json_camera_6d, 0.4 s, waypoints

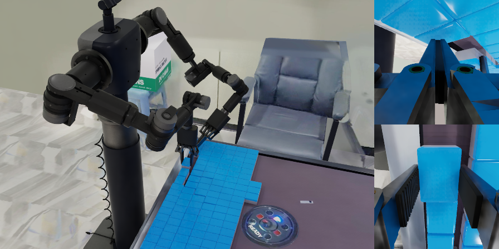R -1 168 1973, -1 83 56, 95 18 -25, 35. L 49 95 2059, -64 77 -3, 58 46 -67, 0. Camera 1293, 0 -83 -56
{"right": {"position": [-0.001, 0.168, 1.973], "rotation": [0.305, -0.536, 0.787, 0.952, 0.177, -0.249], "gripper": 0.035}, "left": {"position": [0.049, 0.095, 2.059], "rotation": [0.504, 0.450, 0.737, 0.581, 0.455, -0.675], "gripper": 0.000}}

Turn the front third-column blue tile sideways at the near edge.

{"right": {"position": [0.003, 0.178, 1.975], "rotation": [0.309, -0.532, 0.788, 0.951, 0.178, -0.253], "gripper": 0.025}, "left": {"position": [0.045, 0.107, 2.057], "rotation": [0.502, 0.451, 0.738, 0.581, 0.456, -0.674], "gripper": 0.000}}
